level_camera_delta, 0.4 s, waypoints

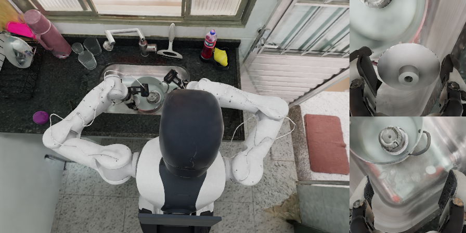R -1 999 478, -54 73 42, 61 0 79, 91. L -226 1057 413, 24 97 8, 18 4 -98, 83. Camera 1074, 0 96 29, 100 0 0

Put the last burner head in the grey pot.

R543470489505501507500 L508563589500499499459
